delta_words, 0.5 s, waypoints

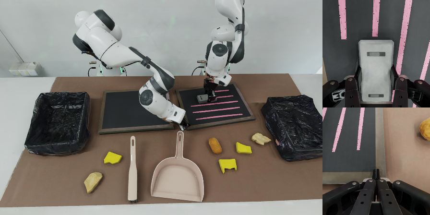R 144 857 527, 61 79 11, 17 0 -99, 0. L 279 856 718, 4 100 1, 18 1 -98, 49. Camera 889, 0 80 60, 100 0 0

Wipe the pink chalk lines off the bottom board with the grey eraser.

R left 1 down 6 tipaway 0 close 1 L right 73 up 1 away 15 tipnear 1 tipleft 1 close 40
